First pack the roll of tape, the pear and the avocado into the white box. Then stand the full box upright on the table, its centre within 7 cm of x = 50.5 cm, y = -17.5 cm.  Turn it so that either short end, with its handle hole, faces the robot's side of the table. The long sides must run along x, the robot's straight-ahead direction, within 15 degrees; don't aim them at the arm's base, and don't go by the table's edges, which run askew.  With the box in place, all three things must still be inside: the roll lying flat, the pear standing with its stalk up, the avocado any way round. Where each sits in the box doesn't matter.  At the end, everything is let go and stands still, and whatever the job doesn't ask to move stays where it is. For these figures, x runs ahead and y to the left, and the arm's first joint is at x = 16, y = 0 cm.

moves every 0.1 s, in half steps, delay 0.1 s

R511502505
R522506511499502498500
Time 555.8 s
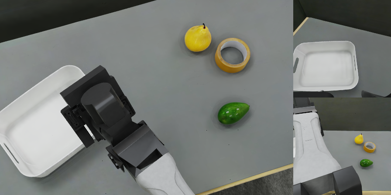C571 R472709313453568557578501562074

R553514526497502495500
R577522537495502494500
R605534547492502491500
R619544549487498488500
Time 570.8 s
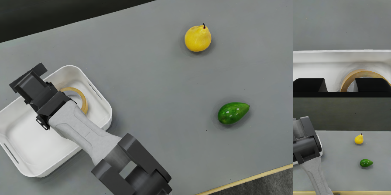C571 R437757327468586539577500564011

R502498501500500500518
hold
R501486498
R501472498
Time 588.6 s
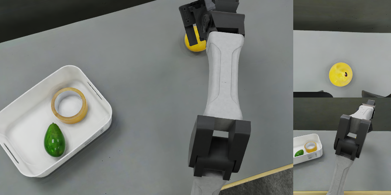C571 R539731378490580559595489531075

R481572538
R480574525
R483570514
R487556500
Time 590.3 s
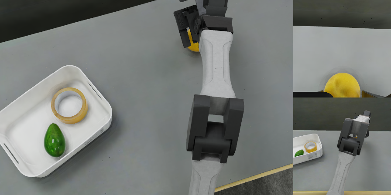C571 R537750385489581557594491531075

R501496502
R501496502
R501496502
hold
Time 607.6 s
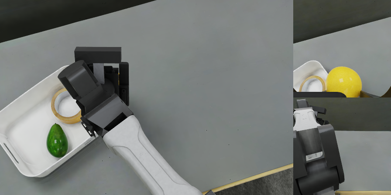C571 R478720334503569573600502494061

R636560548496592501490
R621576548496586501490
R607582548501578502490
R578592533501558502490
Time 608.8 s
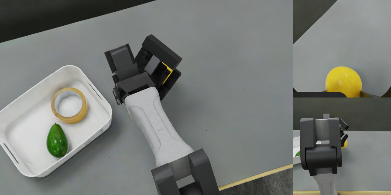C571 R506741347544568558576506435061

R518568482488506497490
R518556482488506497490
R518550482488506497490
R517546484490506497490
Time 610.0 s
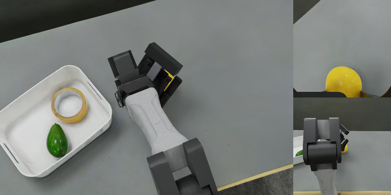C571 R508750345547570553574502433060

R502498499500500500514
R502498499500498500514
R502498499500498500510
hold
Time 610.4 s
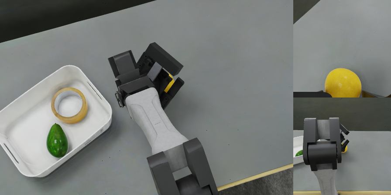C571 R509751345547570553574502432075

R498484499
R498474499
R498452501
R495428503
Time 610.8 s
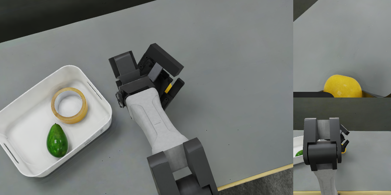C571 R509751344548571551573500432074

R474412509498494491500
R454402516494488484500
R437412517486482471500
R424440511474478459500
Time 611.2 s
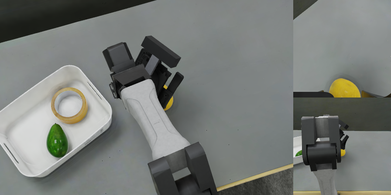C571 R508740342553572546575487435074

R427464506473480459500
R432468511482482463500
R446468513496488478500
R456472514503494488500
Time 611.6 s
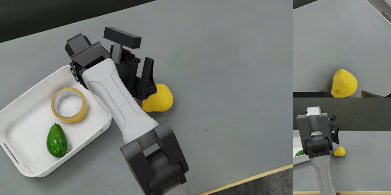C571 R498734340564567538575457450074

R472480511506498495500
R480490513506500500500
R483496508
R484496506
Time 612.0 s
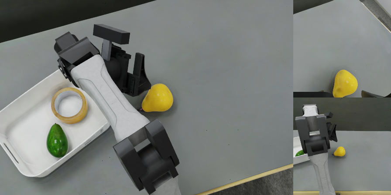C571 R496732341566564539574455450074

R484496506
R484496506
R487498502
R492500500
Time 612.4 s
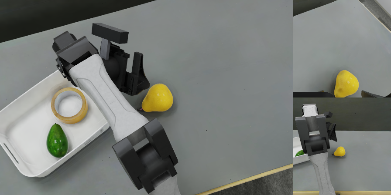C571 R494731342566564540574456450074

hold
hold
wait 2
R501506498503504505500
R504512495503508511500
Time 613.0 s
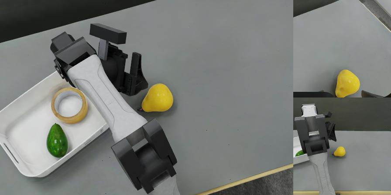C571 R494731342565564541574456450074

R506522487500524527500
R508530479498538543500
R509532476492554562500
R510532472486566575500
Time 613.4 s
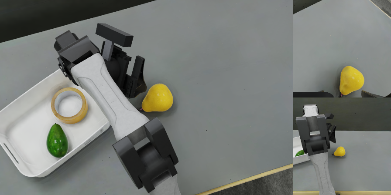C571 R493735342561571534573465442074

R503526468482570584500
R494520465481570588500
R484514462484566589500
R477510464489562588500
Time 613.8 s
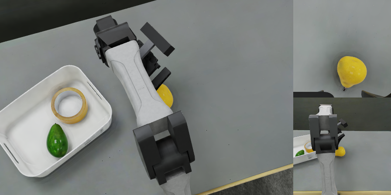C571 R498743339539592508557482420074

R476506468493552579500
R475502470496544570500
R479496473499530554500
R483492474501522540500
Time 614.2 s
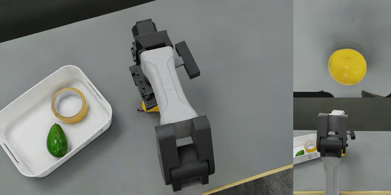C571 R498748336507600498536496407074

R486486483503512526500
R491480487503508518500
R496480493505504512500
R500480494505504510500
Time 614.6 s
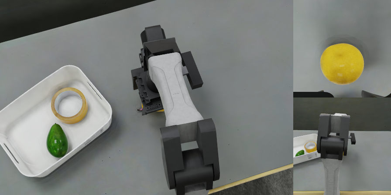C571 R495749334496600496531498405074

R503480497506504508500
R504480495504504507500
R503482497505502506500
R501492498
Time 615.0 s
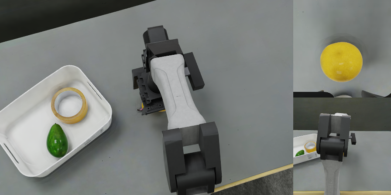C571 R495747333493600498530500404074

hold
hold
hold
hold
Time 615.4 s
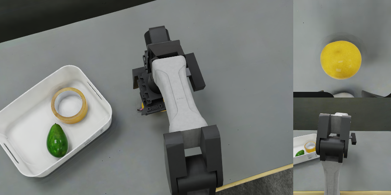C571 R495746333491600499529502404074

hold
R504512501
R508522502
R508544500
R506564500
R503566497494498498500
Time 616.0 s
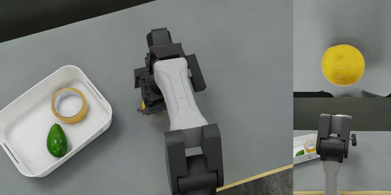C571 R496750335491600502528504404074

R502562494490498497500
R502554494490498497500
R500548492492498498500
R500538492492498498500
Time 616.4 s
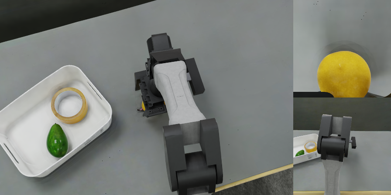C571 R496756335491600502528505404074

R500530492492498498500
R502526494492498498500
R502524494492498498500
R500524494492498498500
R500524494492498498500
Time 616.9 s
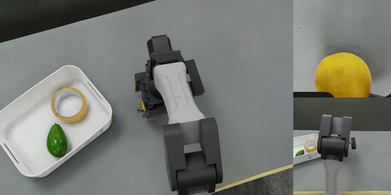C571 R496757335491600502528505404074

R502520494494498498500
R501510498
hold
hold
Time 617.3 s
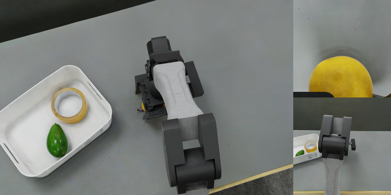C571 R496760334491600499528502404074

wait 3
R500500500501498498493
R500498500501498498493
R500498500501498498487
R499498502500500500487
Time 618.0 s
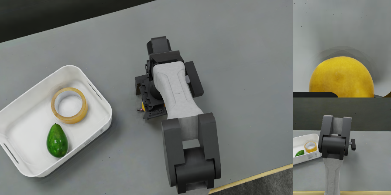C571 R496760334491600499529501404069

R499488502500500500487
R499478502500500500487
R499468504500500500493
R497462510504500501493
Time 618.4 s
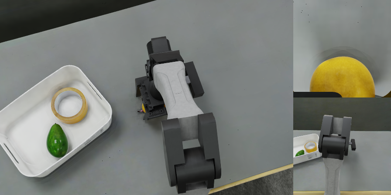C571 R497760333492600497529500404065

R499466512506500500493
R499474510506500500490
R499476510506500500490
R499476510506500500490
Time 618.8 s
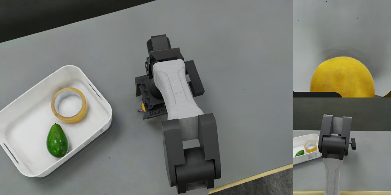C571 R497758333492600496529499404065

R499476512506500500490
R499478512506500502490
R499480510506500502490
R499486504
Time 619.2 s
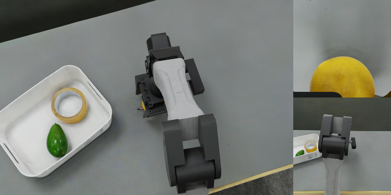C571 R496757334492600497529500404065

R498488501
R499488504
R499490502
R499492502
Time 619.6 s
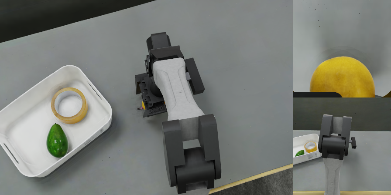C571 R496756334492600498529500404065

R498496501
R498500499
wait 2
R504490501
R506478502
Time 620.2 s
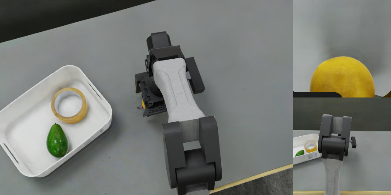C571 R496755334492600498529501404065

R530482511502492499490
R555492520504486499490
R561502518502488499490
R555514512500488500490
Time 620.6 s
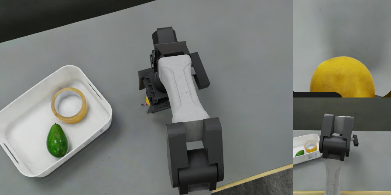C571 R501752336492600500532503405065

R529528502496490499490
R511538497494494498490
R505548497492496498490
R503558497492498500490
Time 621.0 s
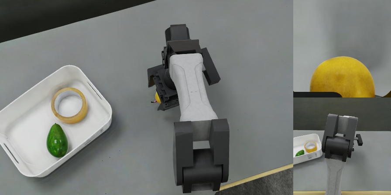C571 R505751338492600502536505407065

R505564491490500499490
R504564485488500499490
R504556478486500498490
R504550478486500498490
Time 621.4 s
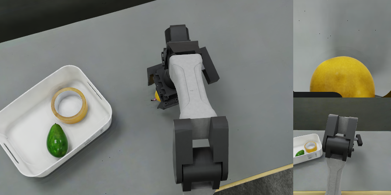C571 R505754339491600504537507407065

R506546481486500498490
R506546481486500498490
R505546483488500499490
R505546483488502499490
R505538483488502499490
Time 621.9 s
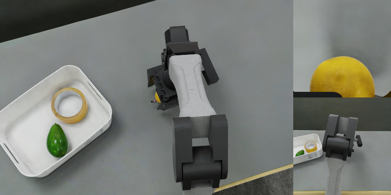C571 R505756339492600502537505407065

R503520490492502500490
R502506499
hold
hold
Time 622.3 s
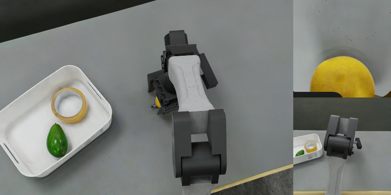C571 R506760337492600498537501407065

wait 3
R500490500
R502480501
R518468511
R534458527504504499490
R554462549510506501490
R570476554508506500490
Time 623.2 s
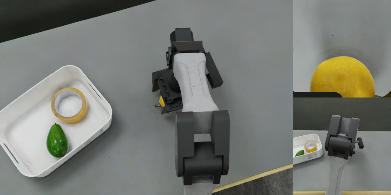C571 R510757338492600497534499406065

R575490549504506499490
R576496547502504499490
R557506540
R544514536504498499490
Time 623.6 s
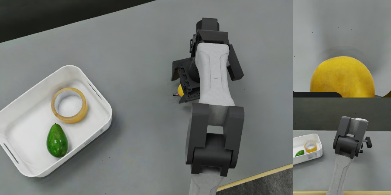C571 R523756345492600498527500404065

R521518521
R508516515
R502506515506496500490
R499500512506496500490
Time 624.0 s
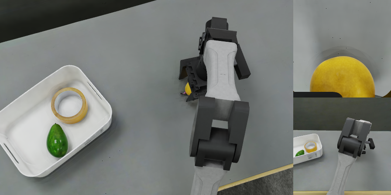C571 R527760347492600497527499404065

R498500506
R499498504
hold
hold
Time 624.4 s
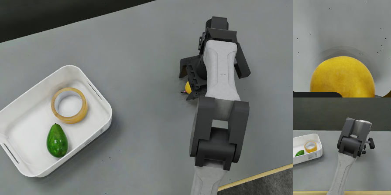C571 R527760348492600498527501404065

hold
hold
hold
hold
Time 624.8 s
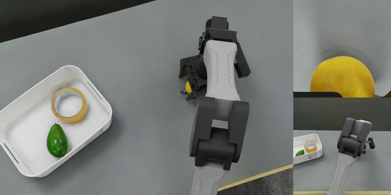C571 R527760348492600499528501404065

R498498501500500500514
R498498501500500500510
R498498501500500500507
hold
